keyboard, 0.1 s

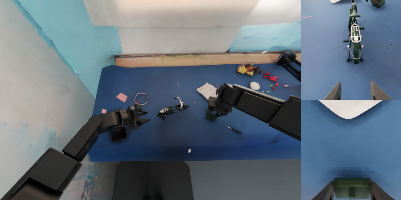R 332 600 259, -7 98 -21, 95 0 -31, 41. L -15 556 227, 84 45 32, 35 0 -94, 35. Base. Camera 624, 0 87 50, 100 0 0

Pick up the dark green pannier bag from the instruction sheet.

R> d5 r5 s4 i3 e2 l2 x5 L> x1
